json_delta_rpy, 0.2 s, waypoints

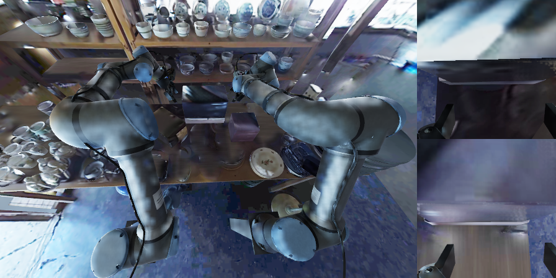R 787 -215 178, 18 42 -89, 98 0 20, 88. L 785 169 172, 0 -43 -90, -100 0 0, 88. Camera 81 6 760, 52 -6 -85, -5 -100 3

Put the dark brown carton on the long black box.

{"right": {"position": {"x": -4.0, "y": 5.1, "z": 45.7}, "rotation": {"roll": 0.3, "pitch": -0.4, "yaw": -0.5}}, "left": {"position": {"x": -8.5, "y": 18.1, "z": 5.3}, "rotation": {"roll": -1.6, "pitch": -2.5, "yaw": -4.2}}}
